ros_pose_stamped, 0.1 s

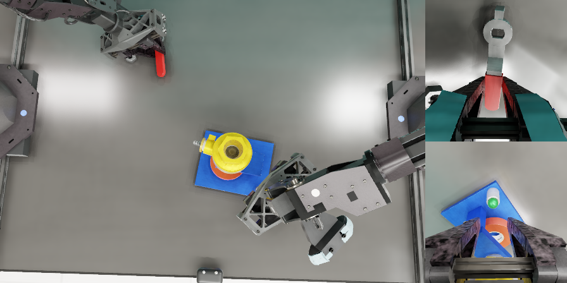R -155 -104 88, 10 10 -99, -74 67 0, 34. L 149 125 22, -3 -55 -83, 14 -83 54, 19. Camera -194 5 811, 18 -1 -98, 3 -100 1
right_pose: {position: {x: -0.1555, y: -0.1038, z: 0.0876}, orientation: {x: -0.405, y: 0.912, z: 0.027, w: 0.064}}
right_gripper: {position: 0.0339}
left_pose: {position: {x: 0.1490, y: 0.1250, z: 0.0216}, orientation: {x: 0.955, y: 0.065, z: -0.036, w: 0.286}}
left_gripper: {position: 0.0192}

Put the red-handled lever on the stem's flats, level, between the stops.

right_pose: {position: {x: -0.1554, y: -0.1037, z: 0.0878}, orientation: {x: -0.405, y: 0.912, z: 0.026, w: 0.064}}
right_gripper: {position: 0.0334}
left_pose: {position: {x: 0.1301, y: 0.1171, z: 0.0490}, orientation: {x: 0.955, y: 0.020, z: 0.027, w: 0.295}}
left_gripper: {position: 0.0074}
